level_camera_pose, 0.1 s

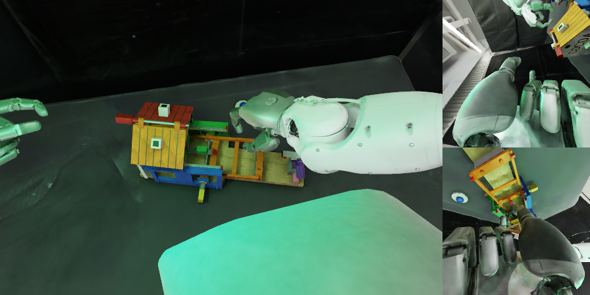R 48 644 318, -23 97 2, 31 9 -95, 24, tips -46 -78 198, -44 -111 198, -25 -78 97, -5 -81 92, 14 -86 82. L -304 487 270, 98 13 16, -20 56 81, 38, tips -49 71 197, -48 118 197, -27 76 99, -5 78 94, 13 84 84. Camera 799, 0 91 42, 100 0 0
R512661329477597502531509405024t500500500i500500500m500500500r500500500l500500500 L424622318598513516480556581038t500500500i500500500m500500500r500500500l500500500

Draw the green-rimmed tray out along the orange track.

R507664331472596499527507404026 L424622318598513516479556581040t500501500i500499500
